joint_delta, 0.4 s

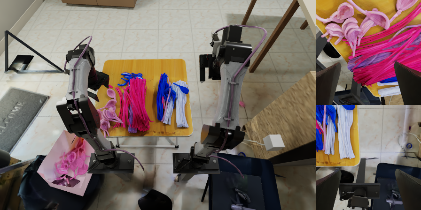R joints -11 85 112 -88 -5 -10, 273 -254 325, 49 0 -87, 1 -100 1, 87. L joints 11 97 95 -83 -8 -56, 297 262 197, 7 16 -98, 92 -39 0, 85. Camera -187 -39 914, 50 2 -87, 0 -100 -2

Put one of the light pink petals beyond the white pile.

L482540472514446261482
